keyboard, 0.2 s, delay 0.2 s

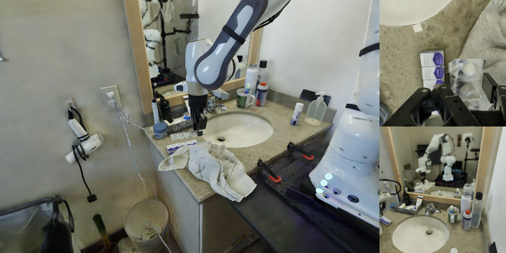R 23 418 650, -1 100 -3, 29 -2 -96, 45. Camera 523, -1 52 85, 100 3 0

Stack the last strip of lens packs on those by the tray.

> a1 s1 x25
